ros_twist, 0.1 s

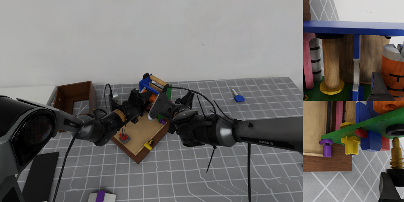R 381 -40 133, 76 -1 -65, 56 -49 66, 21. L 429 64 139, 74 -65 -16, 12 -11 99, 28. Camera 11 38 597, 66 2 -75, 0 -100 -3

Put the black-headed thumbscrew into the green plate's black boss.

right_twist: {linear: {x: 0.000, y: 0.000, z: 0.000}, angular: {x: 0.00, y: 0.00, z: 0.00}}
right_gripper: {position: 0.000}
left_twist: {linear: {x: 0.017, y: -0.014, z: 0.000}, angular: {x: 0.00, y: 0.00, z: 0.00}}
left_gripper: {position: 0.000}
